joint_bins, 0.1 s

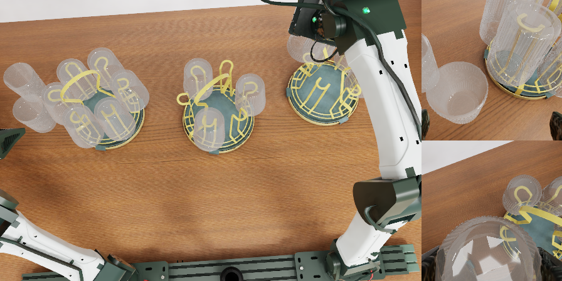R joints 11 108 121 -68 13 28, 458 -198 317, 59 -13 -79, -33 -94 -10, 68. L joints 53 131 113 -82 55 94, 359 496 160, 60 -57 -55, -63 -77 12, 93. Camera 15 32 903, 34 0 -94, -6 -100 -2

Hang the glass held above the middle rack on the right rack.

129 127 124 130 130 128 73 128 131 131 129 128 129 255
